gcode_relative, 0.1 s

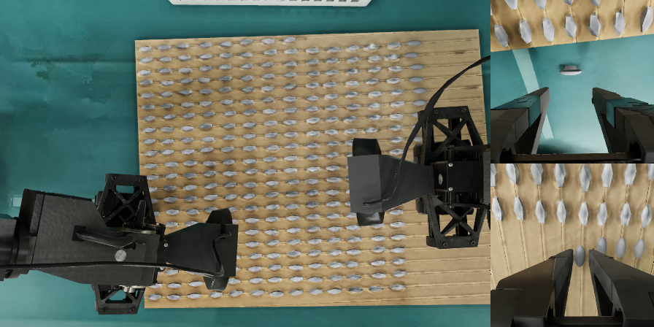R 14 -193 33, 3 2 -100, 100 7 3, 6. L -64 193 37, 0 34 -94, -100 5 2, 29. Camera -5 10 686, 5 3 -100, 1 -100 -3

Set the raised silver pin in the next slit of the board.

T1 G91 G1 X-0.2 Y-0.6 Z0.0 A0.0 B0.0 C0.0 S2.6
T2 G91 G1 X0.2 Y-0.5 Z-0.2 A0.0 B0.2 C0.3 S27.8
